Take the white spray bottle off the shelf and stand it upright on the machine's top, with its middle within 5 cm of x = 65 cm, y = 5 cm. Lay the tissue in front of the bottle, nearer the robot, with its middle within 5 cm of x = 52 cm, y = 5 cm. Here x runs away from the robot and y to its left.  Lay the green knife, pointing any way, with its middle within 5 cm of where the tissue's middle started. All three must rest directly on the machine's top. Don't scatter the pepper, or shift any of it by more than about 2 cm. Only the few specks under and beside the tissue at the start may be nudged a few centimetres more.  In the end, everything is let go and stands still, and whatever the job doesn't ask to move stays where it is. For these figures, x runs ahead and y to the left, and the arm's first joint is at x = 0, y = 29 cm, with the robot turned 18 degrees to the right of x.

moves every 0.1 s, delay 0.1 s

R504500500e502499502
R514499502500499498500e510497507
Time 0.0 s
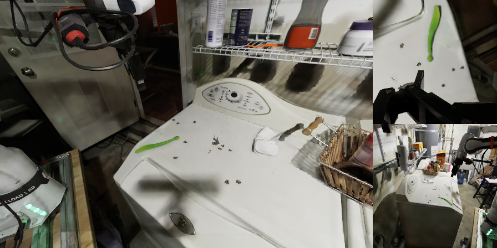C537 R463542356501597524450480584090e349469301

R531498504500498497500e521493515
R553498506500497494500e536490525
R574499507499495492500e552488536
R593504508498494491500e567489544
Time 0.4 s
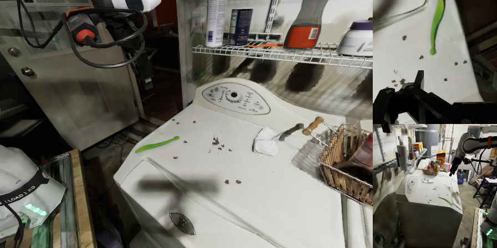C537 R470541357505597524448482584090e354468304

R607511509497492491500e581493550
R618520509497491490500e593501553
R626530508496490489500e601511554
R630540506495489489500e606522551
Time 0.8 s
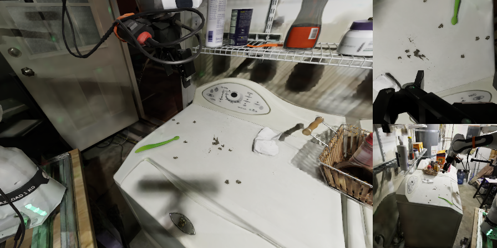C537 R497544359514596522441490580090e372466315

R596532505496491492500e580521536
R595538503496491492500e580529531
R596542500496490491500e579538527
R602550496496489489500e582547525
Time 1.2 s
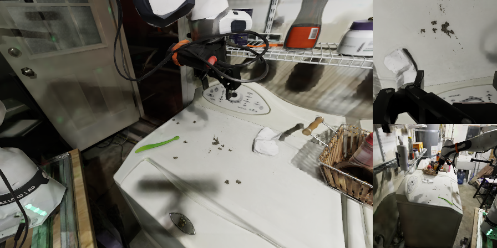C537 R526557359521596518435500576090e396472326

R602561493496489489500e583556521
R595567492496489490500e579561517
R583565492497490491500e570562512
R570556493497491492500e557557508
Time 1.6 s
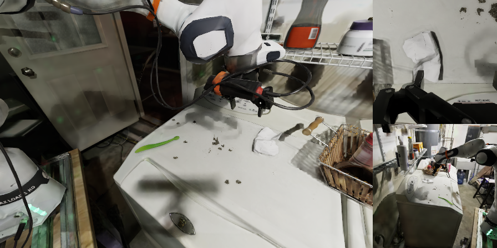C537 R551574356529595516428510569090e416485331

R555543495498492493500e544548504
R540526498499494494500e530535501
R527511501501496496500e518522500
R517500502502497497500
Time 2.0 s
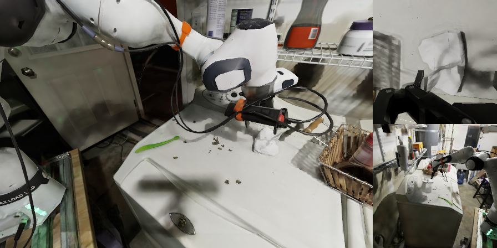C537 R564589353532594514425516564090e428497333

R512495503502497498500
R509495502502498498500
R507497501
R505499501
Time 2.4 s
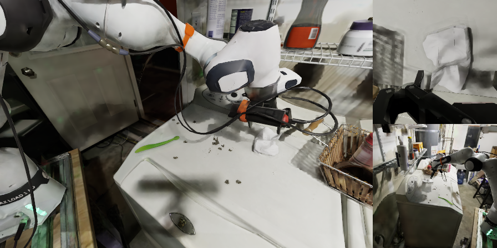C537 R567589353534593514425517564090e430499333

R505501500
R504501501
R502501501
hold
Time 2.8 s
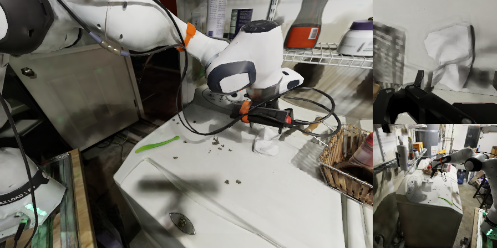C537 R568589353534593516424517563090e431499333

hold
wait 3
R506507506501501501500
R513515513502503501500
R520524521503504502500
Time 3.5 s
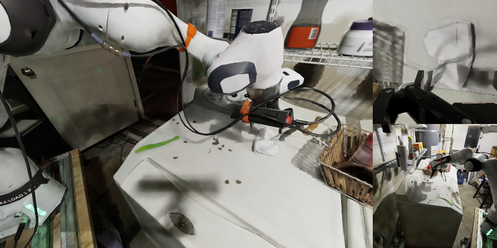C537 R569589354534592517424517563090e431501333

R526531526504506502500
R522526521503506502500
R520526517502506502500
R518525513502505502500
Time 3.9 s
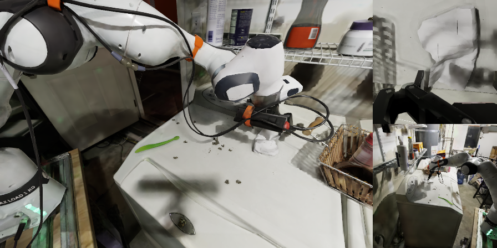C537 R574597360534592519426514565090e436509335

R515525510502504502500
R512526508501504502500
R509524504501503502500
R506520502500503501500
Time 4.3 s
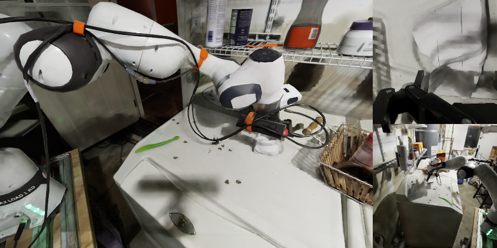C537 R577605363534592519427513567090e440518336

R504512501
R503505501
R503500501
R502499501
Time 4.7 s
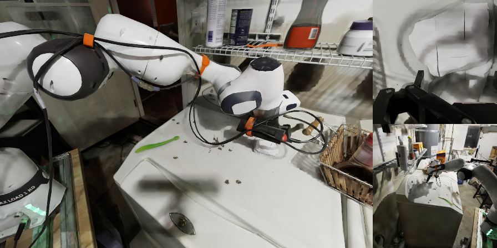C537 R578609363534592519427513567090e441522336

R501499501501503501460
R500500501501503501460
R500501501500502501460
R499501501500501501460
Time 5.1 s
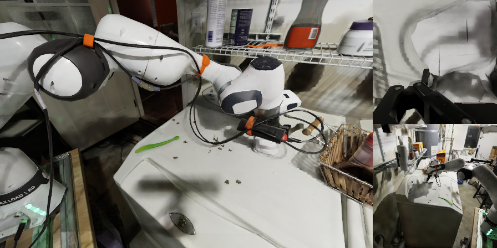C537 R579608363534592519428513568077e442522336

R497505500499500502460
R494511498499500503460
R492515497499500503460
R492517496499500503461
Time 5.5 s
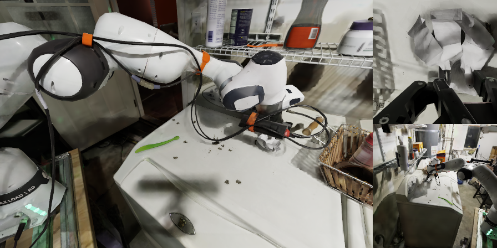C537 R581604364536591520429513569034e442522336

R492517496498500503470
R491517496498500503474
R491517496498500503473
R491517496498500503473
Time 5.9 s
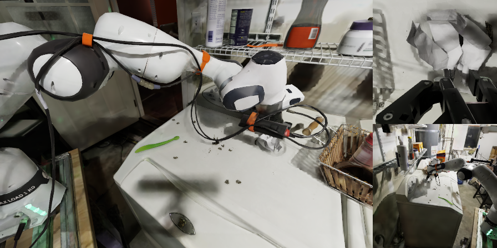C537 R581604364536591520429513569027e442522336

R491517496498500503490
R491517496498500503490
R491517496498500503490
R491517496498500503490
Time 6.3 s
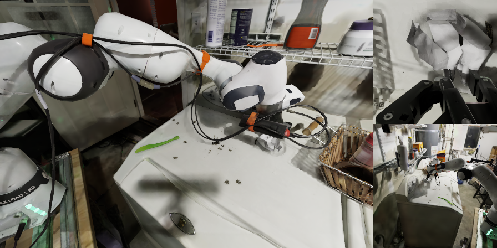C537 R581604364536591520429513569027e442522336

R489502497498500503490
R487487498498500503490
R477466500498500503490
R468448501498500503490
